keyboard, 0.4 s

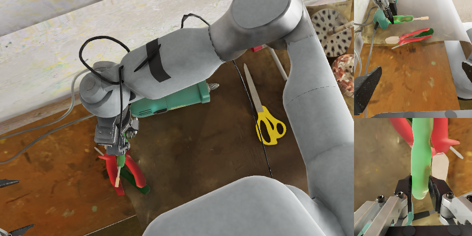R -136 1207 211, 0 100 -9, -100 0 4, 23. L -335 1102 42, 72 63 30, 39 0 -92, 100. Camera 1292, 0 98 21, 100 0 0

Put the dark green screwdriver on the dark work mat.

R> d4 s2 e4 x23
